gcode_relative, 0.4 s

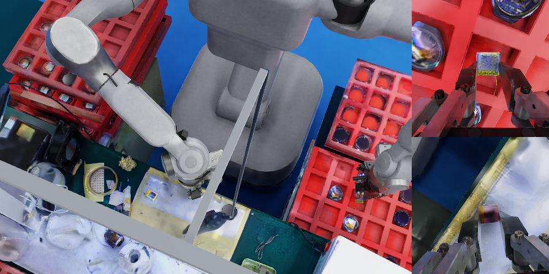R 422 13 24, 0 0 -100, 74 67 0, 22. L 200 485 -93, 0 -1 -100, -34 94 -1, 24. Camera 736 191 1313, -35 -15 -92, -40 92 0

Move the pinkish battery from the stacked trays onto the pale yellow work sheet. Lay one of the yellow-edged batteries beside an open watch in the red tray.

T1 G91 G1 X0.4 Y-0.2 Z-4.7 A0.0 B0.0 C0.0 S15.0
T2 G91 G1 X-0.1 Y-0.2 Z-10.1 A0.0 B0.0 C0.0 S16.4
